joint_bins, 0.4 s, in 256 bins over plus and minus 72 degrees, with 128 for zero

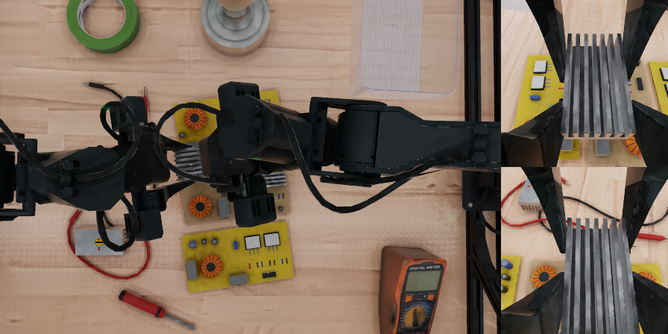R joints -5 104 74 -18 -9 -11, 21 24 143, -9 67 -73, 99 14 0, 44. L joints -1 83 46 -4 -6 -8, 15 63 141, 11 -75 -66, -99 -14 -1, 44. Camera -4 -11 704, 3 -4 -100, 1 -100 4

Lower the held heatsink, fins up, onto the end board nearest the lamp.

127 127 126 129 128 127 0 129 130 128 129 129 129 0
